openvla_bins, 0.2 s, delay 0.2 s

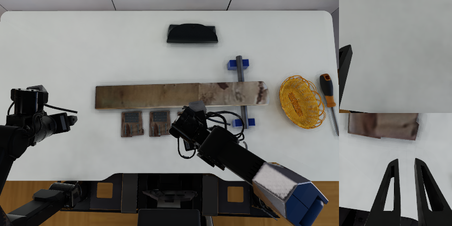R 90 66 765, -2 -5 100, 98 -22 1, 15. L -322 25 724, -4 -11 99, 98 -18 2, 94. Camera 840, 0 -14 -99

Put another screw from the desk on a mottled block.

148 139 132 129 127 115 43 128 128 128 128 128 128 248
